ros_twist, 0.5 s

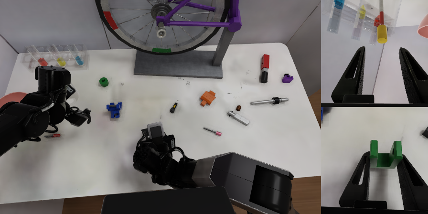R 302 4 45, 86 14 -50, 16 -99 0, 32. L 413 300 155, 68 36 -64, -61 76 -22, 47. Camera 87 -3 696, 42 -3 -91, -7 -100 0

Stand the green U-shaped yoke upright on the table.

right_twist: {linear: {x: 0.000, y: -0.004, z: -0.022}, angular: {x: 0.00, y: -0.01, z: 0.01}}
right_gripper: {position: 0.000}
left_twist: {linear: {x: 0.000, y: 0.000, z: 0.000}, angular: {x: 0.00, y: 0.00, z: 0.00}}
left_gripper: {position: 0.047}
